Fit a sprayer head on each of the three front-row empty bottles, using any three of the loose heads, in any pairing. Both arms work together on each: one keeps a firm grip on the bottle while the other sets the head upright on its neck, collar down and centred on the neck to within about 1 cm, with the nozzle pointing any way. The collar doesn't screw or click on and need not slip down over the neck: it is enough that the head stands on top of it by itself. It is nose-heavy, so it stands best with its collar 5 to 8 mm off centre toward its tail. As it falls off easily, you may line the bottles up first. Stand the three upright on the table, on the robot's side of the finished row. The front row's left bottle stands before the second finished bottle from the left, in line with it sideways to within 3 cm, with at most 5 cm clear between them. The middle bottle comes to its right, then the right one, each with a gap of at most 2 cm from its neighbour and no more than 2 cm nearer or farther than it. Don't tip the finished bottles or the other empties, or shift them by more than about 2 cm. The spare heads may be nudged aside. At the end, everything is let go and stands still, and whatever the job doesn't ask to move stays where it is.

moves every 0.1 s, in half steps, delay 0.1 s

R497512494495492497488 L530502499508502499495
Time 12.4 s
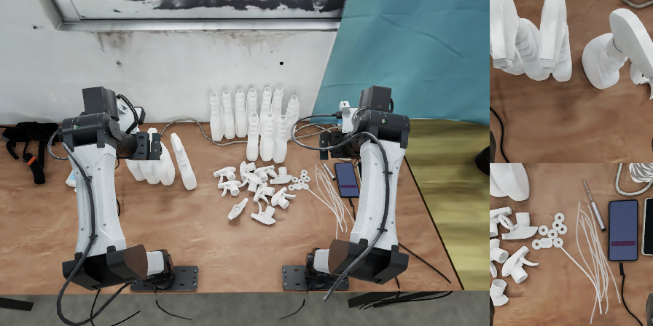C557 R565649356499590544600500502098 L430647354502588547600498499098

R496524488489486496488 L560506498514504500495
R495538483485480494494 L583504496522504498500
R495534483485482494500 L553492503522496500500
R492536479485480494488 L547488512526492500493
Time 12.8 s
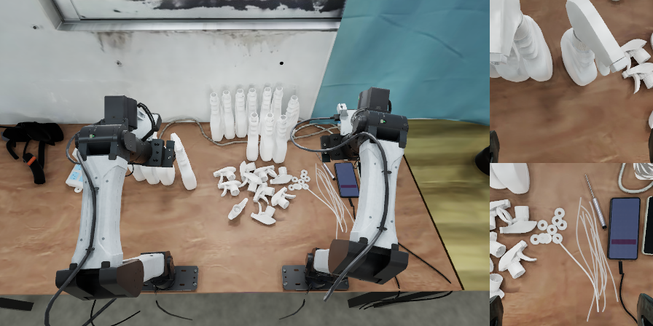C557 R565650355499591542600499505087 L439650352507588548600497492094

R492536479485478492488 L552494518528490499493
R490544475480474491494 L574500516530494497500
R490532479485478492500 L547492516526490496500
R492532477485478492488 L545486525530488495494
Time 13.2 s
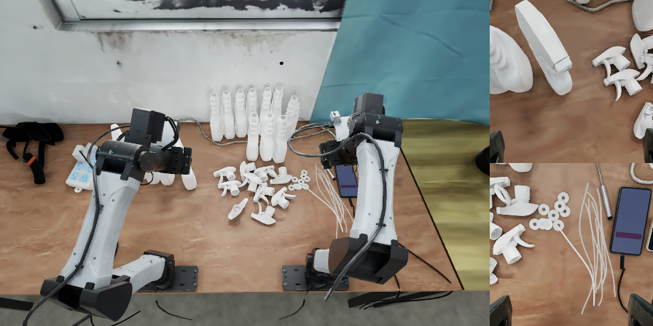C557 R564656353497594535599497516075 L453652350509582556599497487088

R494536475483476493488 L550490530530486497494
R491544471478474491493 L572498529532492497500
R489546469478472491488 L573498536534490494493
R489546469476470492488 L570496543536488494493
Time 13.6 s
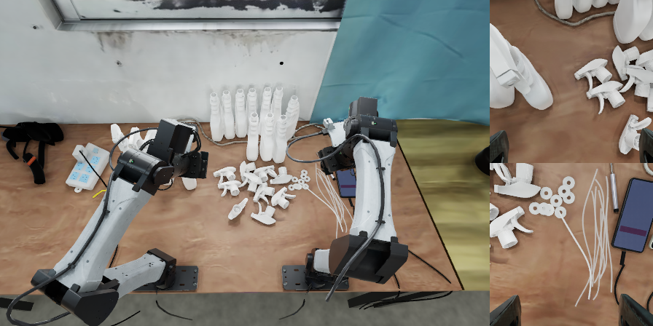C557 R563661351497596528596495526060 L464654351511577563599499484080

R491546469476472492494 L567492548537488492500
R493546469476470492488 L568496556535488492494
R492550467476470490488 L569500561535490492494
R493550469476470490493 L567500562533490490500
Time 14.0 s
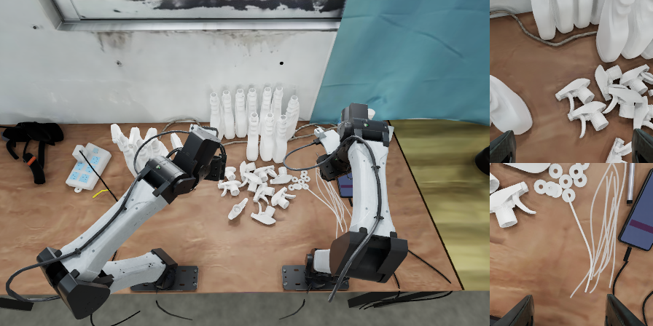C557 R562667348498598519592494539043 L476658355512569571599500483071

R494534477481478493500 L569500561533492490494
R497518484487486496500 L571498561535494490494
R500510488491492497500 L569498559533494490500
R498508488494494499500 L571500559533496490494
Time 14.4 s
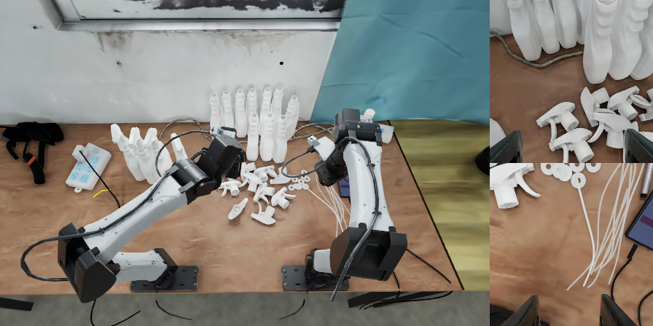C557 R561672346499599513588494547040 L486662361513563577598501483065

R498508488494496499500 L571498559533496490494
R498508488494496499500 L568496554533498490500
R498508488494496499500 L549488540527498491500
R498508488494496499500 L540484536525498492494
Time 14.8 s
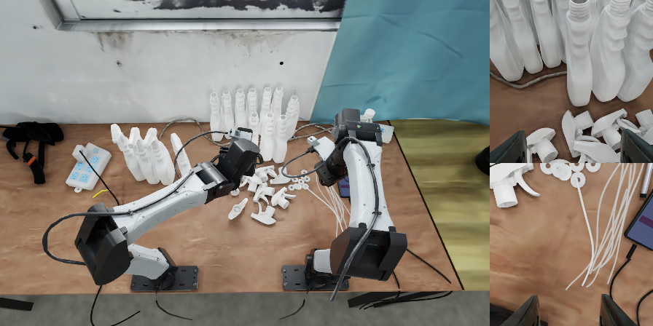C557 R561672346500599513588494548040 L498667368515554583598501482059

R498508488494498501500 L536482533523496492494
R496508488494498501500 L534490531519496495500
R496506490494498501500 L531496525516498497500
R496504490 L524492522516498497500
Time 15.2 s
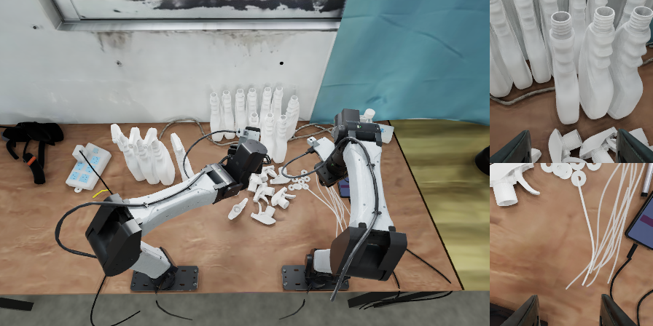C557 R561672346500599512587494548040 L505668372516547586598500481054

R498504490 L519488519516498497500
R498504490 L519488517514498498500
R498504490 L517492517512498498500
R498504490 L517496515512498498500
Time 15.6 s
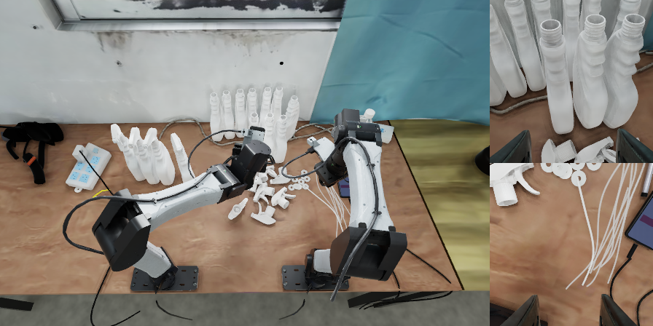C557 R561672346500599512587494548040 L508668374517544588598500481054

R498504490 L517494515512498498500
R498504490 L512490510510498498500
R499504492 L506490509508496499500
R499504494 L501488508508496499500
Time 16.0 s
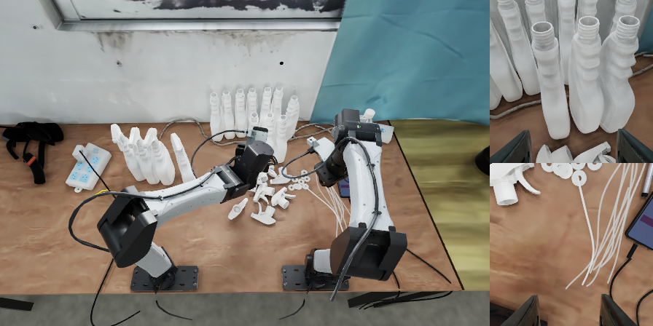C557 R561672346500599512587494549040 L510669376518542589598501480054

R499504496 L501488508508496499500
R499502496 L503488506508496499500
R500502498 L503490506506498499500
L503490506506498499500
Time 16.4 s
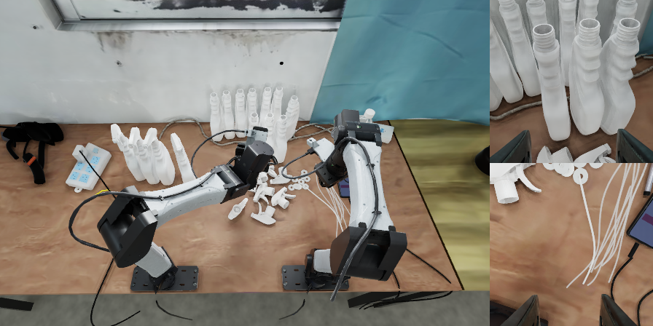C557 R561672345500599511587495549040 L510669376518542589598501480054

L501492506506498499500
L501492506506498499500
L503492506506498499500
L501492506506498499500
L501492506506498499500
L501492506506498499500
L501492506506498499500
L501492506506498499500
L501494504
L499498504
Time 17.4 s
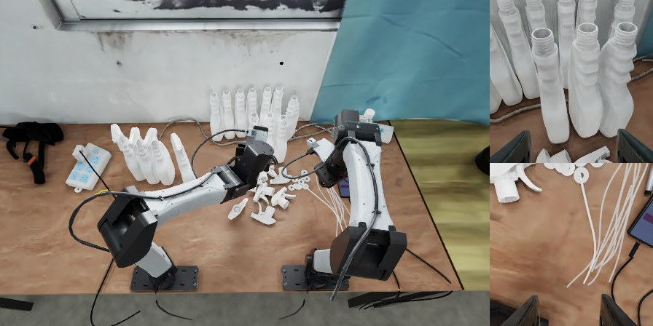C557 R561673345500599511587495549040 L510668376518541590598500480054

L499498504
hold
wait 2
L494528511496492501500
L491558520490486502500
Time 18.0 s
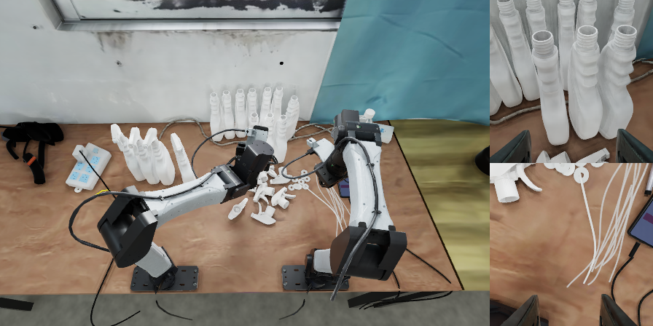C557 R561673345500599511587495549040 L510668376518540590598500480054

L489568520486486502500
L486574523484484501500
L480572526483482497500
L482564523485482496500
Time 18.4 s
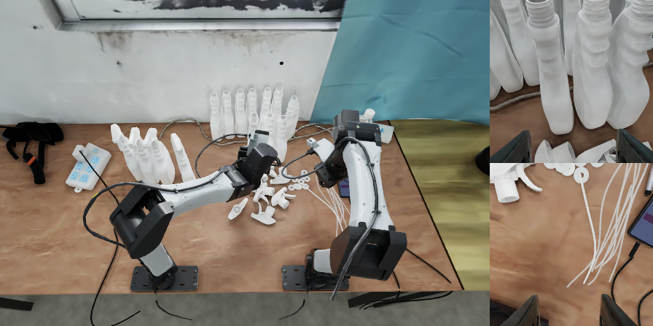C557 R561673345500599511587495549040 L510679379512546588599503485054

L486562525485484496500
L490552526489486496500
L492542528491488495500
L496526525495490495500
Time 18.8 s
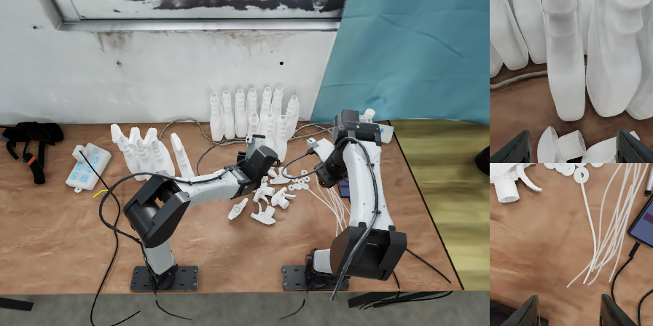C557 R561673345500599511587495549040 L507691382505553584600504492054

L502512526499494492500
L507504527501496492500
L509502529502498489500
L511502527502498489500
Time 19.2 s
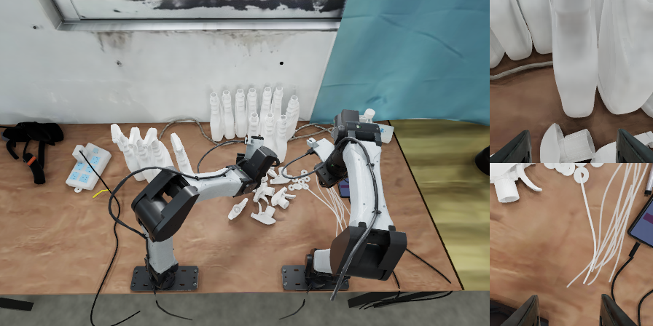C557 R561673345500599511587495549040 L506696384502556583600505495054

L510500525503500491500
L512500522503500491500
L510498525503500491500
L510498523503500491500
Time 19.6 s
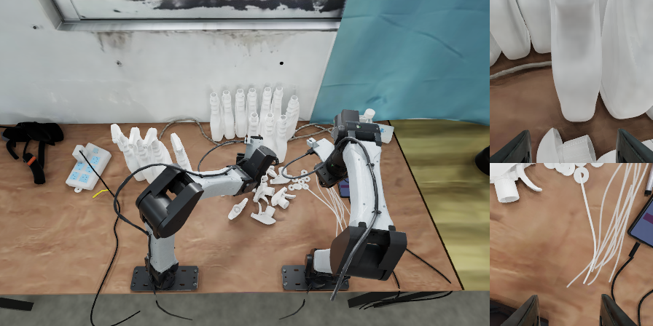C557 R561673345500599511587495549040 L506699386502555583600504495054

L512494520503500493500
L511490516501500494500
L510486512501500494500
L510486511501500494500
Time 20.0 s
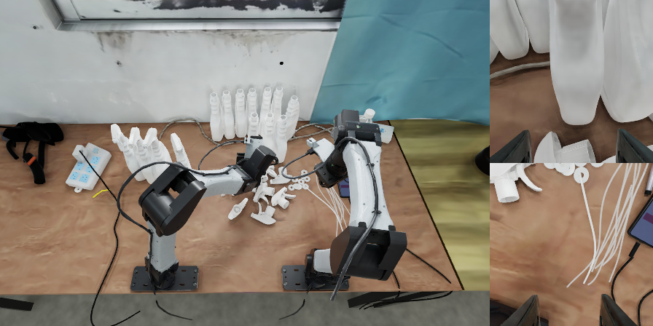C557 R561673345500599511587495549040 L506700387502555583600503496054

L508488511
L508490509
L508490509
L508490509
L508490509
L508490509
L508490509
L508490509
L505492507
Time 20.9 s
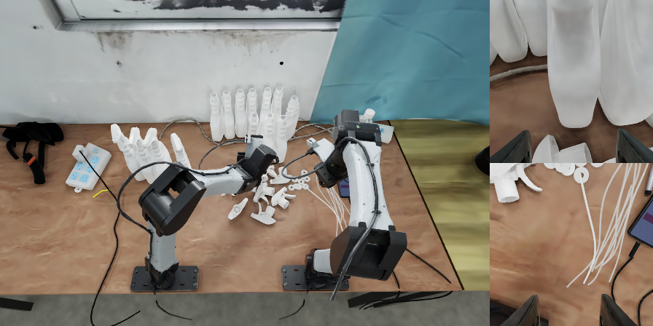C557 R561673345500599511587495549040 L507699388503555584600502496054

L501498504
hold
L498504500
L498504500
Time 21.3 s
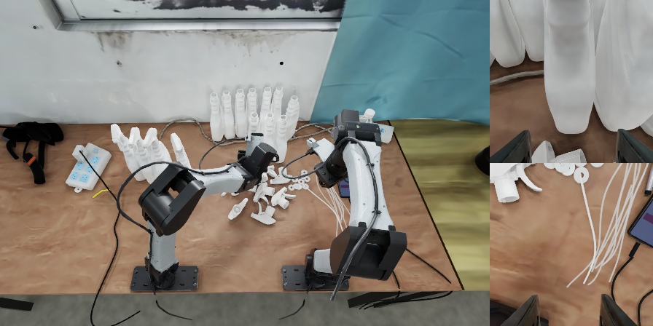C557 R561673345500599511587495549040 L507698389503554584600501495054

L498504500
L500504498
L500504498
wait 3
L498520514500506500500
L497536531500510500500
L497544543500512500500
L501542542502512502500
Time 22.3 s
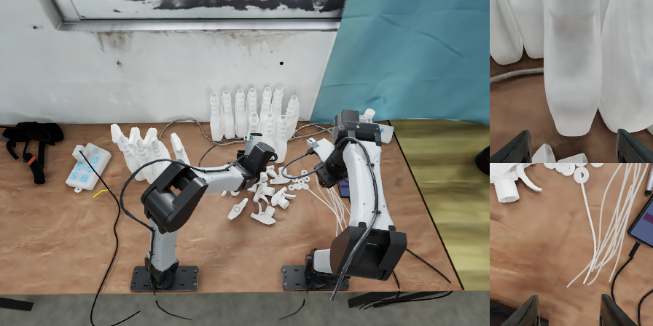C557 R561673345500599511587495549040 L506702392504556583600500495054

L511526539506512499500
L518510537508510497500
L518502537510508496500
L516500538508506497500
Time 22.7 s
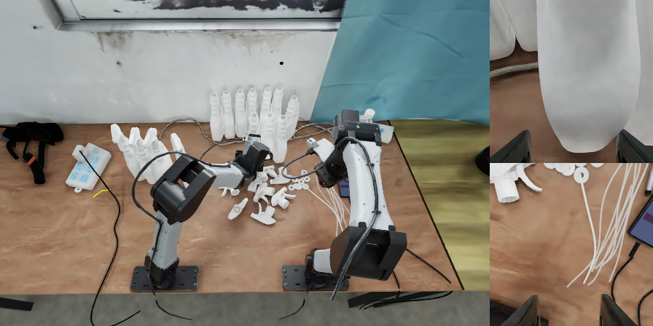C557 R561673345500599511587495549040 L506710397506558581600501492054

L513498526508506499490
L509494517506504499490
L508490509506504499495
L505488507506504499500
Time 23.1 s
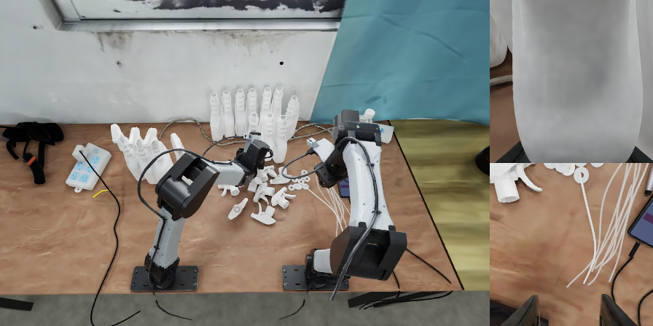C557 R561673345500599511587495549040 L507711400507557582600501491044

L505490507506504499500
L505490505506502499500
L503490506504502499490
L503492506504502499490
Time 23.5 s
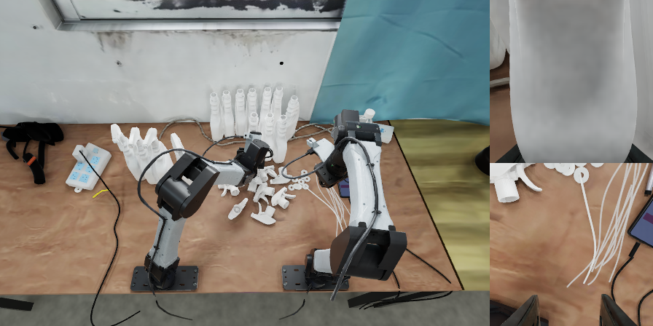C557 R561673345500599511587495549039 L507711400508557582600500490044

L503492506504502499495
L503492506
L503492506
L503492506
L503492506504502501483
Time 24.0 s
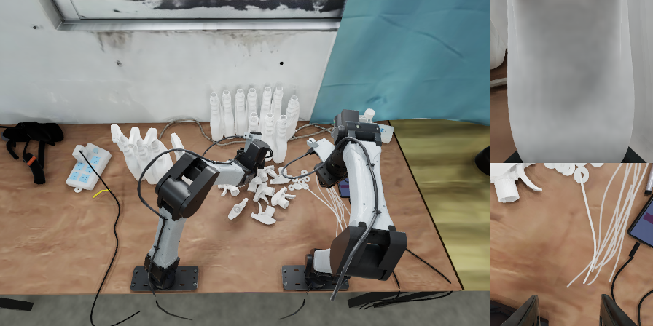C557 R561673345500599511587495549039 L507711400508557582600500490038

L503492504
L503492504504502499484
L503492504504500499484
L503494504504500499484
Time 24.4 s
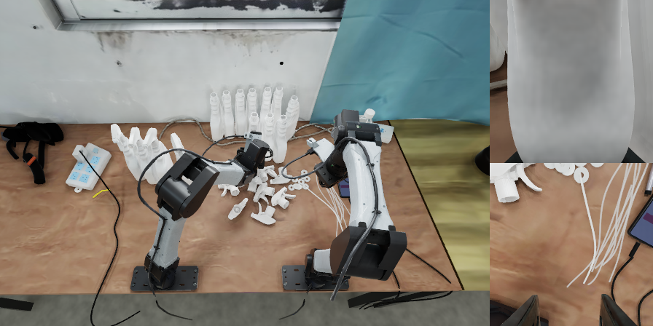C557 R561673345500599511587495549039 L507711401508556582599501489037

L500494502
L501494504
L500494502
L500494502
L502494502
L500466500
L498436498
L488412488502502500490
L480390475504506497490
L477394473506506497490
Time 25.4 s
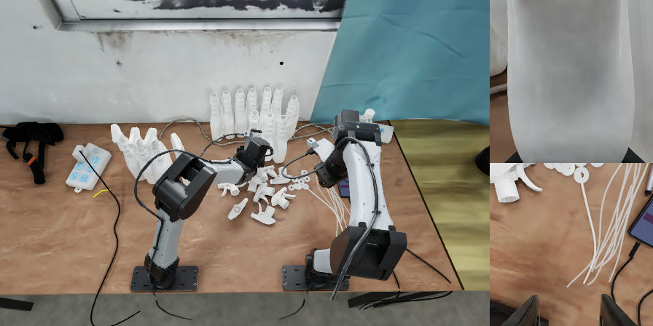C557 R561673345500599511587495549039 L507706400509556582599501489037

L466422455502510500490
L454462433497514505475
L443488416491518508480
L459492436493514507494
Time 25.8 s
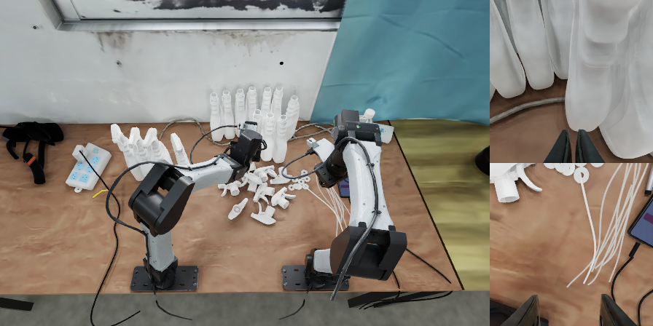C557 R561673345500599511587495549039 L504691397514552584599498485007

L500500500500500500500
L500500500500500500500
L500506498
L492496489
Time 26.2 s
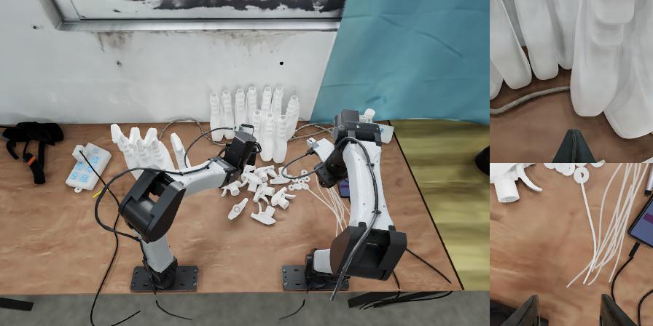C557 R561673345500599511587495549039 L500691392516554583598499482000

L492496489
L492496489
L498466474504498499514
L501438459508494499513
L504412449512492498522
L507398442512490498512
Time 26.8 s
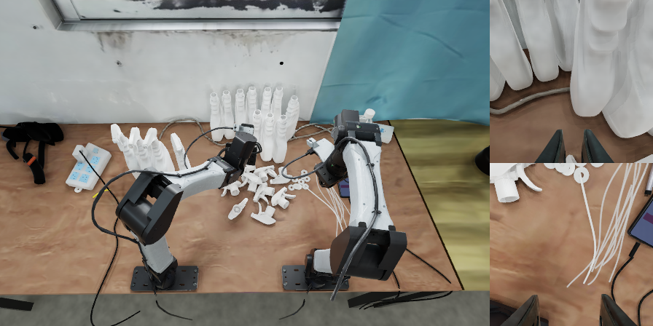C557 R561673345500599510587495549039 L501687390516552584598500482016

L502400449512486500519
L499404456510484500513
L506420485511482502508
L510436511509484503500
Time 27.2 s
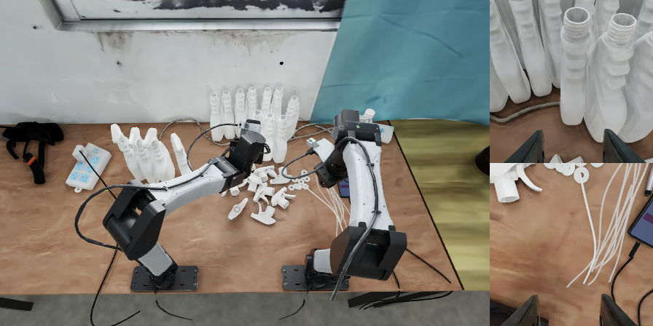C557 R561673345500599510587495549039 L505671384515545588599499484038

L503462516507486503500
L495496507501490504500
L489516494495492507500
L490512491497494505500
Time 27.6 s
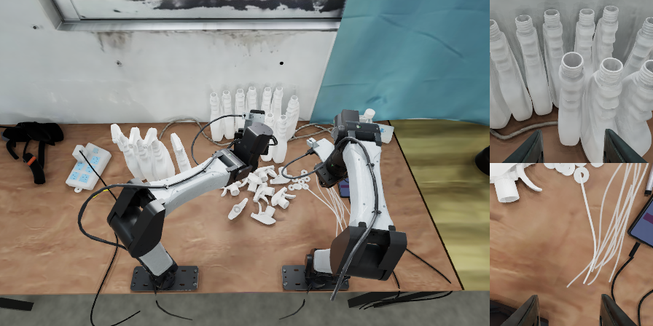C557 R561673345500599510587495549039 L507663387512541591599499488039

L490510491497494505500
L493506493
L495506493
L495506493
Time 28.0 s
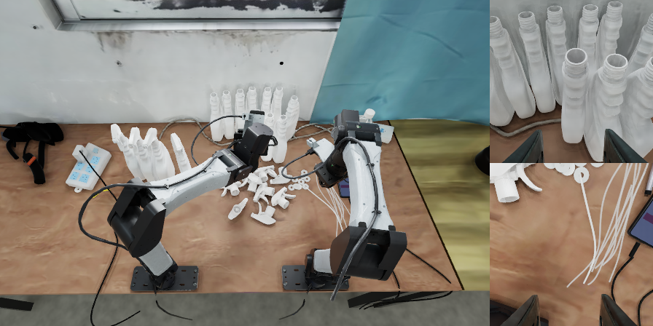C557 R561673345500599510587495549039 L507664386510542590599500489039

L495504493
L497504492
L497502492
L497502492
L497502492
L497502492
L497502492
L497502494
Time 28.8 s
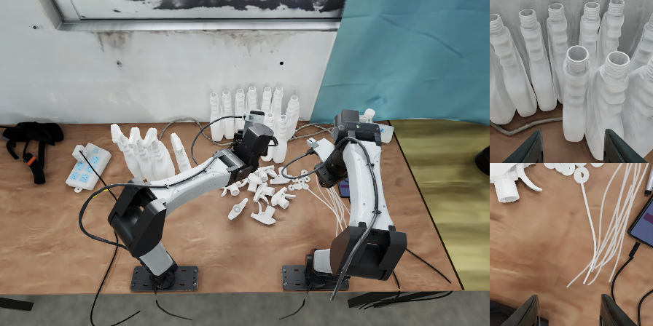C557 R561673345500599510587495549039 L507665386510542590599501489039

L497500496
hold
hold
hold
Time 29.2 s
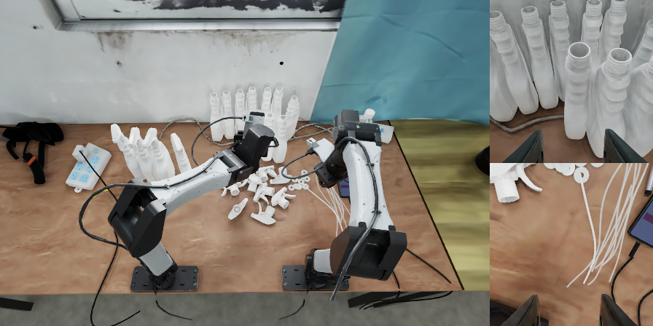C557 R561673345500599510587495549039 L506665386508543590600501490039

hold
L503504528504506497500
L507512554508510497500
L513518577512516496500
L516518586514520498500
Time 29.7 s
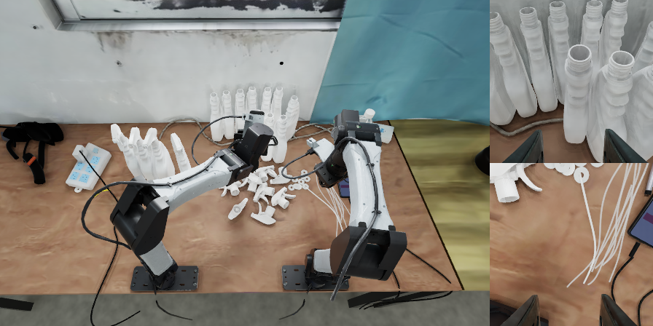C557 R561673345500599510587495549039 L506667389509542590599501490039

L520502559513518496500
L527488554515518495500
L527480552515518493500
L524482549513514494500
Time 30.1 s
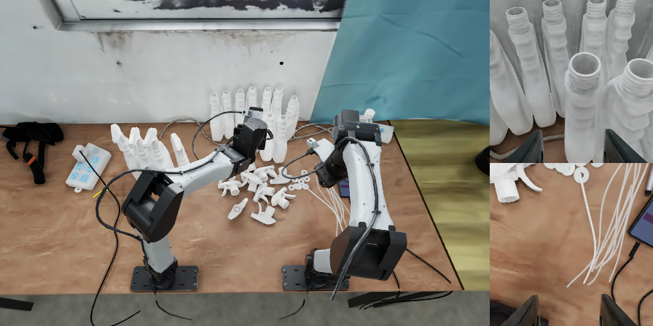C557 R561673345500599510587495549039 L507671399513539591599501485039

L515490544510512496500
L514492538508510499500
L516492536506510499500
L511492529506508499500
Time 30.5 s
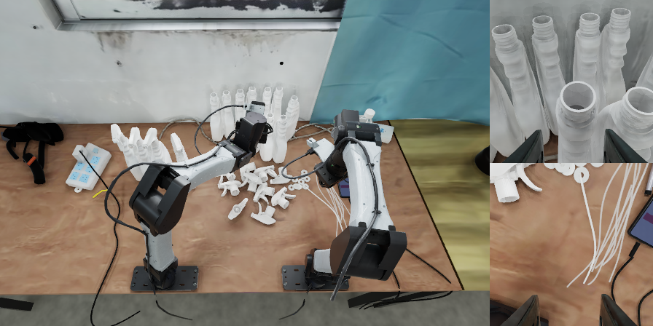C557 R561673345500599510587495549039 L509671405516537592598500482039

L508494525506506499500
L508496523504506499500
L508494525504506499500
L508496525504506499500
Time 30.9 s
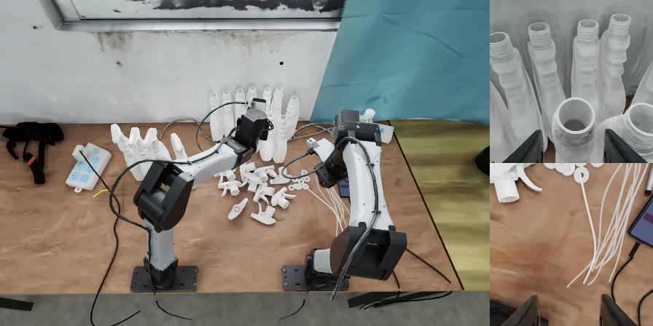C557 R561673345500599510587495549039 L510671408517536592598500482039

L506498525504506499500
L505502519502506500500
L504502513502506500500
L504500510502506500500
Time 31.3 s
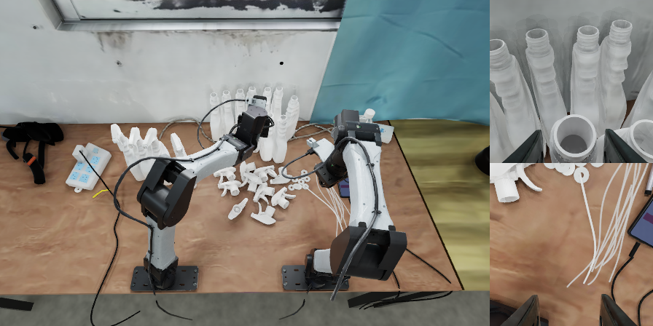C557 R561673345500599510587495549039 L511670411517536592598500482039

L503498508
L503498508
L503500508
L501500508
L501498508
L501500508
L501500508
L503498508
L503500508
L501500508
L501500508
L501500508
L501500508
L501500508
L501500508
L503500506
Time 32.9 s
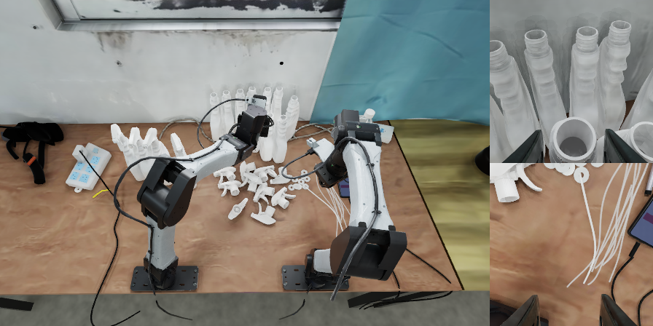C557 R561673345500599510587495549039 L511670411518536592598500481039

L505498505
L505496503
L504494501
L502494502
